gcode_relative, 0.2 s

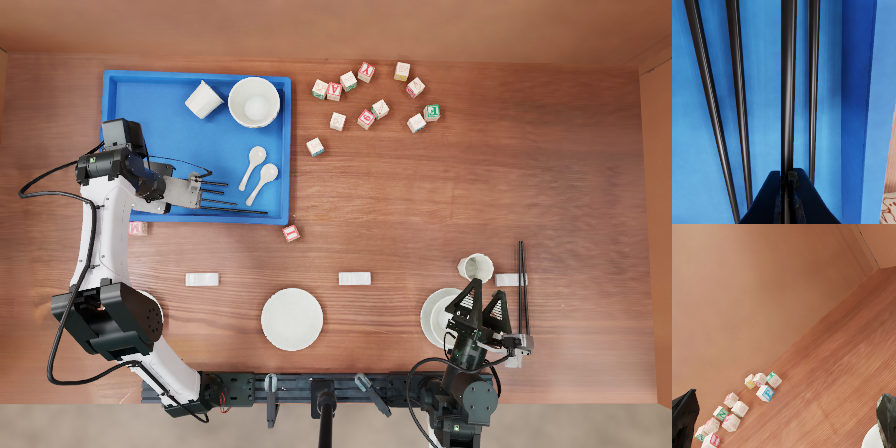R 234 -309 201, 94 -33 1, -25 -73 -63, 91. L 428 346 54, -1 0 -100, -99 13 1, 4. Camera 296 -4 940, 8 -3 -100, 2 -100 3

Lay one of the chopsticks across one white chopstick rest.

T2 G91 G1 X-11.6 Y-16.0 Z11.2 A0.0 B0.7 C4.1 S0.0
